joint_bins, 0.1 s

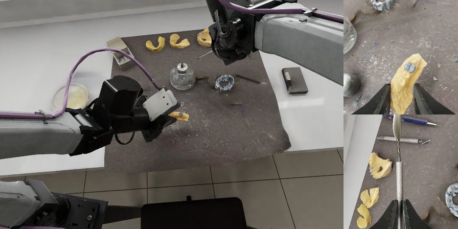R joints 34 123 100 -34 21 85, 483 -60 133, 63 -1 -78, -66 -53 -52, 5. L joints -34 90 28 19 16 14, 275 70 63, 44 -62 -65, -82 -57 0, 23. Camera 53 -2 566, 41 12 -90, 15 -99 -7

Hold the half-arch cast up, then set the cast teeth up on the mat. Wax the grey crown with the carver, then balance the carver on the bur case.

125 122 118 129 128 127 0 128 128 128 128 128 128 0
